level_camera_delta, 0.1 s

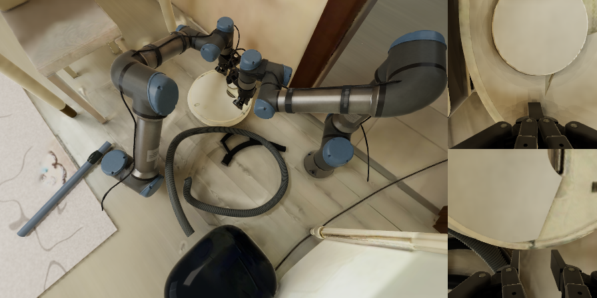R 85 889 554, -2 100 0, 73 2 68, 34. L -8 947 799, -2 100 0, -73 -1 -69, 0. Camera 1038, -1 94 34, 100 1 0

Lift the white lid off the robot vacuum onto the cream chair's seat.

R500500500500500500501 L496500498500500500499
